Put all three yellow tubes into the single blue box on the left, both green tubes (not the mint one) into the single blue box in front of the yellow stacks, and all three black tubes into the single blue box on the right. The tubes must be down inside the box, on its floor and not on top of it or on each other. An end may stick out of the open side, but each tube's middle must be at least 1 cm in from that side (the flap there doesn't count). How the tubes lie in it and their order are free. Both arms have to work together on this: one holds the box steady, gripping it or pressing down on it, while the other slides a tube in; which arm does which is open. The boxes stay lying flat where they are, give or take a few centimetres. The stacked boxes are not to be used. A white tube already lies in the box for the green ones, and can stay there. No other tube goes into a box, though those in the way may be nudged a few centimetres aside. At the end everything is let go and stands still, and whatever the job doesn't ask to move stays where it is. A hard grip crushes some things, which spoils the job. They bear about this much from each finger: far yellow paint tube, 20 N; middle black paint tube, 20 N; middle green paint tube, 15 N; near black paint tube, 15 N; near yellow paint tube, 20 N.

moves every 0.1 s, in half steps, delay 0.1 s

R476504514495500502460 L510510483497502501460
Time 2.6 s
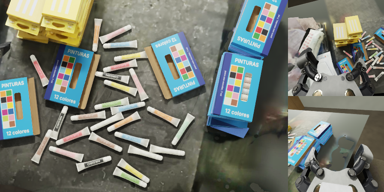C580 R598722295492528596600503508121e566712165 L422715322530560575592503461120e408707202

R452506525491500505460 L523520464497506501460
R415498543481498509460 L538534438492516503460
R395494554470500513460 L546544420487522505460
R379480566468496518460 L553548410483528510460
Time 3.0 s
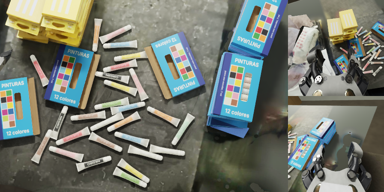C580 R587726300492541591599509505071e564713171 L427719313534562570589504454070e408707196

R375478569465494520460 L555552406480532511460
R377480570462492521460 L556550404482534512467
R377486570460490522466 L554550404481534513481
R381494572460488522481 L556550404482536516493e449468471
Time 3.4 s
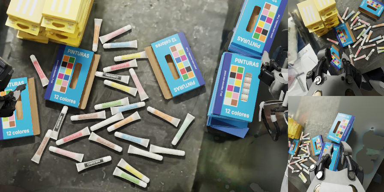C580 R563725313481564575597525503011e561714194 L438729294543574553576503435018e404704187

R381500572460488522500 L557550405484538517500e443464481
R384518569459486523500e497446625 L557552401483540519500
R388530566459484523500e501434616 L556552403483540519500
R410560554464484517500 L556550409486538518500
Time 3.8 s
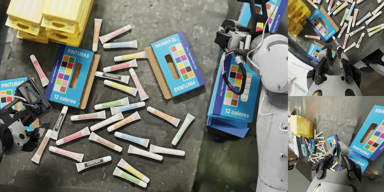C580 R539729326463578550591542501000e557706220 L449739275544584531555503416015e395698184

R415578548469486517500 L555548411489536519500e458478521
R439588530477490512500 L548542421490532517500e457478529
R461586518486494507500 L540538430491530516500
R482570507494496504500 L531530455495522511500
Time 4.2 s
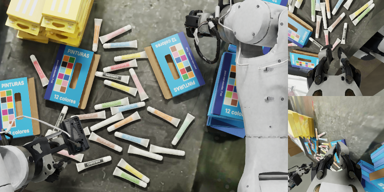C580 R525746334452582531586551500000e554695235 L459748258538592514533501406015e390695187

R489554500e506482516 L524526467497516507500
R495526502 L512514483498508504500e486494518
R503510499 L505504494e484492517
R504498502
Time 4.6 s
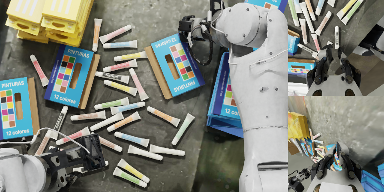C580 R523755334450582529585552500000e554692238 L463752253535593509524501403015e389696189

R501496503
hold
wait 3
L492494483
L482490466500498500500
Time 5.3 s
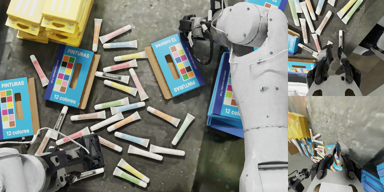C580 R523755334450582529586552500000e555692238 L462752252535593509524501403015e388694189

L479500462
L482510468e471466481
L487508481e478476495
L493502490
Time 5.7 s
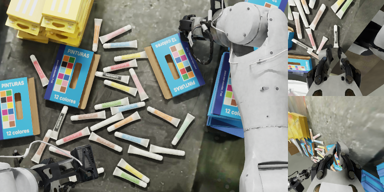C580 R523755335450582529586552500000e555692238 L460752247535593510525501403015e384690185

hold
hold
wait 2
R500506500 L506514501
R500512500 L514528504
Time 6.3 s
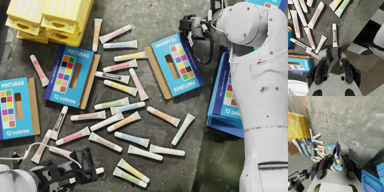C580 R523755335450582529586552500000e555692238 L459753246534593510525501403015e383689185

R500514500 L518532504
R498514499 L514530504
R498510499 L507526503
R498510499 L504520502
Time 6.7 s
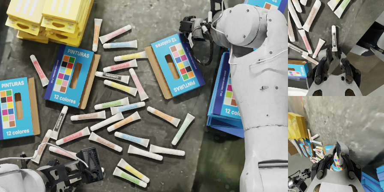C580 R523758335451582529586552500000e555691239 L461759246534594509525501403015e385691185

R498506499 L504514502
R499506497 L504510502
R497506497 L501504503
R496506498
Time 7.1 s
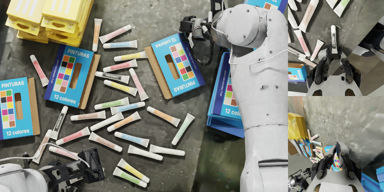C580 R523758335450582529586552500000e555691239 L461761246534594509525501403015e386692185

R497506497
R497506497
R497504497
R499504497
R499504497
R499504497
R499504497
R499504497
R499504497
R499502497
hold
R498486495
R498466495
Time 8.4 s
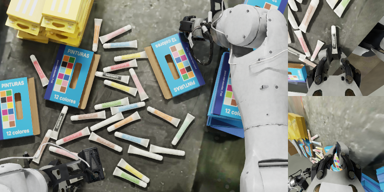C580 R523758335451582529586552500000e555691239 L462761246534593509525501403015e386692185

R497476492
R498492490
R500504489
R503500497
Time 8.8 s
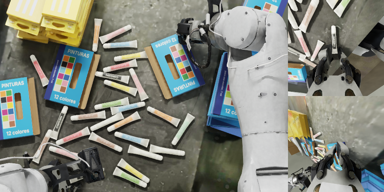C580 R521755332450582529585552500000e554694236 L462761246534593509525501403015e386692185

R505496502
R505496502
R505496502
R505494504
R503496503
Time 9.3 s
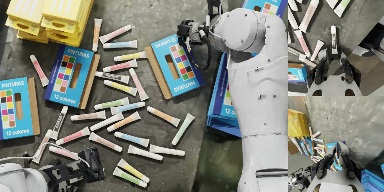C580 R522756332450582529585552500000e554695236 L462761246534593509525501403015e386692185

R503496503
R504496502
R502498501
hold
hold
